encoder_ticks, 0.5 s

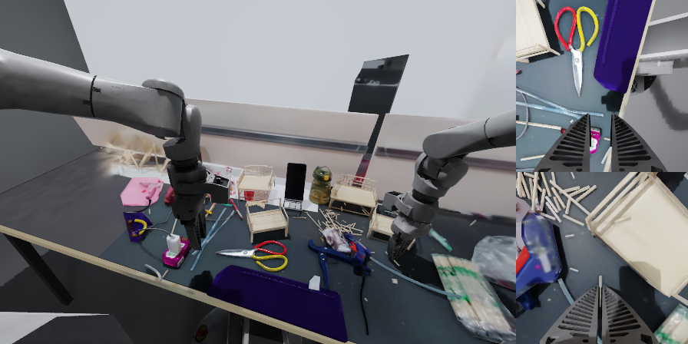R joints 29 -51 -150 -79 108 -54 8, 220 -424 15, 0 0 -100, 29 -96 0, 3. L joints -28 53 118 -126 -36 62 -55, 170 187 134, 0 0 -100, -100 5 0, 35. Base. Camera -239 26 594, 87 0 -50, 1 -100 1
2376,1469,339,1152,3273,1437,2137,3,1734,2648,3395,614,1634,2750,1425,35,0,0,2048

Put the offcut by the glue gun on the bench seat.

2454,1456,334,1124,3267,1368,2149,1,1734,2648,3395,614,1634,2750,1425,36,0,0,2048
